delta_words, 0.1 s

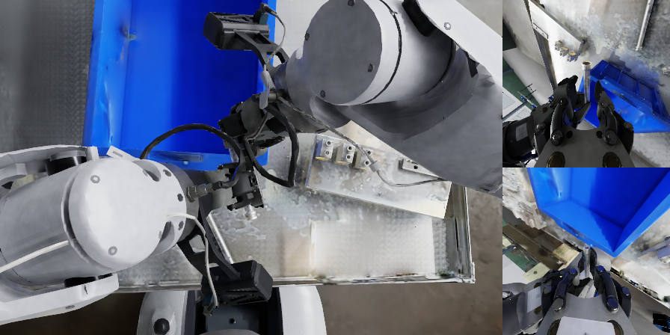R -2 500 77, -48 86 -14, 84 50 22, 11. L 9 493 18, 48 87 14, -83 50 -23, 29. Camera 694, 5 100 8, 100 -5 0

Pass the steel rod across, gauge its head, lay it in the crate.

R right 0 tipaway 0 close 11 L right 1 near 2 tipaway 0 open 4
